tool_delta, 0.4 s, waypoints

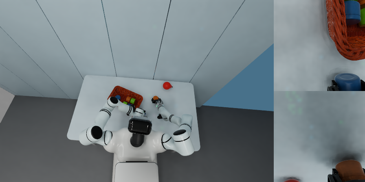R 211 1307 587, -10 66 74, -99 0 -13, 51. L 77 1283 411, 16 95 27, 48 -32 82, 51. Camera 1336, 2 89 46, 100 -2 0

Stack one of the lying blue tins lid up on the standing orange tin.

R506500505500500501464 L501497514503500498460
